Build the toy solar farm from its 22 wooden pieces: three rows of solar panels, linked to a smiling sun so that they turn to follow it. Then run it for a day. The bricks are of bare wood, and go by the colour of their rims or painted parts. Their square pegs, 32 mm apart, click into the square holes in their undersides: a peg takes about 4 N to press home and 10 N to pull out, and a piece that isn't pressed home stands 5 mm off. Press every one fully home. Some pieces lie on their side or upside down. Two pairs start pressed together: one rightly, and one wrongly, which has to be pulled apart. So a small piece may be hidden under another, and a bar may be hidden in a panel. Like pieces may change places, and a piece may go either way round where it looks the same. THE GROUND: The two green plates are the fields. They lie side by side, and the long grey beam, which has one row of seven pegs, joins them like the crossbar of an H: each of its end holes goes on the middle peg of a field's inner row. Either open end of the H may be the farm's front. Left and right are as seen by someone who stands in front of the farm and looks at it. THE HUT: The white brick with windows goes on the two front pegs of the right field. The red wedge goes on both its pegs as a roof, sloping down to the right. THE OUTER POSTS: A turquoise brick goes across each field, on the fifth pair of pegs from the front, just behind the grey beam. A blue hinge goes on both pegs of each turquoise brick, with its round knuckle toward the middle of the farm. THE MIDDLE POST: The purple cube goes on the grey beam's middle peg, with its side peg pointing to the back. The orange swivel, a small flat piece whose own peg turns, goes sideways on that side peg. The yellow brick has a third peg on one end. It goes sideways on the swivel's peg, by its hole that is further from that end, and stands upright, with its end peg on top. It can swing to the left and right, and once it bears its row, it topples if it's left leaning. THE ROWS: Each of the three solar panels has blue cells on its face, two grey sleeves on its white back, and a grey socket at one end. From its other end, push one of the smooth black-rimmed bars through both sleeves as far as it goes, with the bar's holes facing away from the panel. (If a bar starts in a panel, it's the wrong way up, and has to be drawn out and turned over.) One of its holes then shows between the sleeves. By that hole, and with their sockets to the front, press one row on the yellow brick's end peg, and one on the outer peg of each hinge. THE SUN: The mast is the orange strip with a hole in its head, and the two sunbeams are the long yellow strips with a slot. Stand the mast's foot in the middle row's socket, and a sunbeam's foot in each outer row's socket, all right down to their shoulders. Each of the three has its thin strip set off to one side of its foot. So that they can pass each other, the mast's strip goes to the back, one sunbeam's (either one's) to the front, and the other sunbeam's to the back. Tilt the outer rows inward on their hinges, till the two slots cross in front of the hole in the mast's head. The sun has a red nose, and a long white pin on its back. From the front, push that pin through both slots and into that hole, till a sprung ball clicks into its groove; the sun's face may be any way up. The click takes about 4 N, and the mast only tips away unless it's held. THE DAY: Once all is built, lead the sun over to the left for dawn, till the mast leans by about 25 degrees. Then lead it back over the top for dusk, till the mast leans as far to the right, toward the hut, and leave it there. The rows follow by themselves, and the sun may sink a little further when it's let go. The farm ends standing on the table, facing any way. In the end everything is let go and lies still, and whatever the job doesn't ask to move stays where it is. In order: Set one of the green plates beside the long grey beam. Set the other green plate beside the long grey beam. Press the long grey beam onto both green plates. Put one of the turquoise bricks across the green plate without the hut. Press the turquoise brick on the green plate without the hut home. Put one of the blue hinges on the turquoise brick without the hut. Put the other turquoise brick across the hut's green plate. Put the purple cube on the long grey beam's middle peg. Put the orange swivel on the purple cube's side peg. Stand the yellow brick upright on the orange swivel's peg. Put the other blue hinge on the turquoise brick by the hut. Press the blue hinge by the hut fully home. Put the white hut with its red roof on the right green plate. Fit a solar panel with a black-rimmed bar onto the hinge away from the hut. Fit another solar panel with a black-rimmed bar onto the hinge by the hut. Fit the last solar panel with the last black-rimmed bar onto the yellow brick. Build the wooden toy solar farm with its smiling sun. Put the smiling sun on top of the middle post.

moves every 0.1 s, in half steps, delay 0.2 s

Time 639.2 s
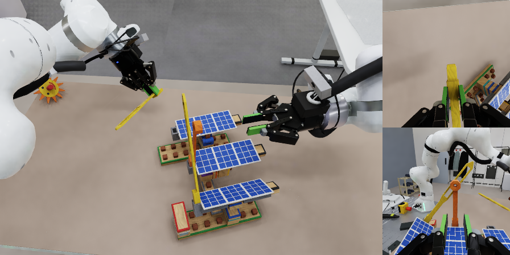C551 R532627356402499478478497598030e602558273 L472661417556580480581442494020e415578316

L513484471477474488490
L513482471477474488490
L513482471475472489490
L511484471475472489490
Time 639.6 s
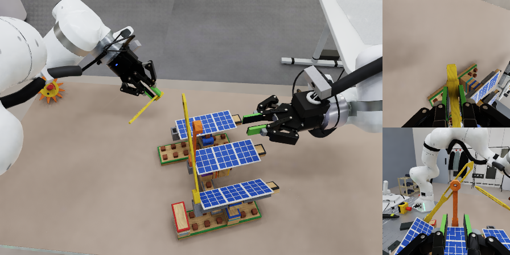C551 R532627356402499478478497598030e602558273 L475658411566572478575438522020e413574313

L513484471477474488490
L513484471477474488490
L513484471477474488490
L511484471477472488490
